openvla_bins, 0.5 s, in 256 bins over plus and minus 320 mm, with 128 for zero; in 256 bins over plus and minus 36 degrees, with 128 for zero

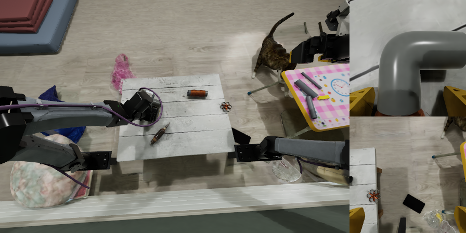R 436 -192 408, -3 -15 99, 100 -3 3, 93. L -135 -36 649, 22 -17 96, 93 32 -15, 72. Camera 615, 2 -34 -94

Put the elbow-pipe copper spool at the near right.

128 128 128 128 128 128 255 128 128 127 129 128 128 33
